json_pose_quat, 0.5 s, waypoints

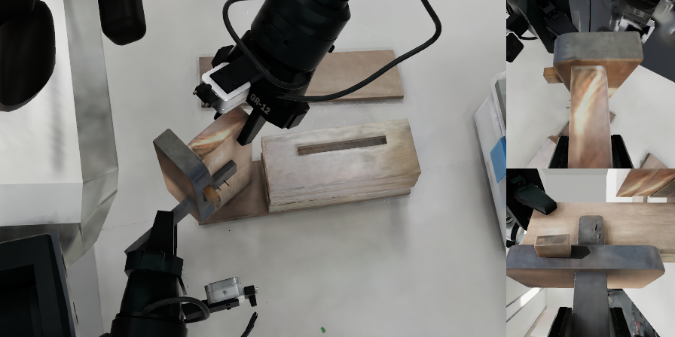R 105 -26 134, 28 96 -1, 0 -1 -100, 29. L 215 69 193, -53 -34 -77, -54 84 0, 28. Camera 161 -311 988, 7 37 -93, 98 -19 0
{"right": {"position": [0.105, -0.026, 0.134], "rotation": [0.696, -0.704, 0.102, -0.101], "gripper": 0.029}, "left": {"position": [0.215, 0.069, 0.193], "rotation": [0.323, 0.265, -0.903, 0.096], "gripper": 0.028}}

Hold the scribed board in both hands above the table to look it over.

{"right": {"position": [0.107, -0.026, 0.116], "rotation": [0.692, -0.707, 0.107, -0.098], "gripper": 0.013}, "left": {"position": [0.214, 0.067, 0.191], "rotation": [0.325, 0.266, -0.903, 0.097], "gripper": 0.013}}
